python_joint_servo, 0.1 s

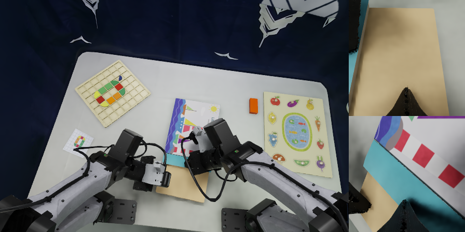R joints 36 74 29 -22 -30 19, 155 -16 51, -1 60 -80, 37 -74 -56, 0. L joints -23 62 13 -20 48 66, 101 49 41, -9 -77 -63, -99 13 -3, 0. Camera -13 22 793, 41 2 -91, 8 -100 1
right.servo_j([0.624, 1.296, 0.508, -0.379, -0.527, 0.338])
right.gripper.move(0.000)
left.servo_j([-0.402, 1.084, 0.219, -0.353, 0.829, 1.148])
left.gripper.move(0.000)

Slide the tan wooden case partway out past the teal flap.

right.servo_j([0.624, 1.296, 0.508, -0.379, -0.526, 0.338])
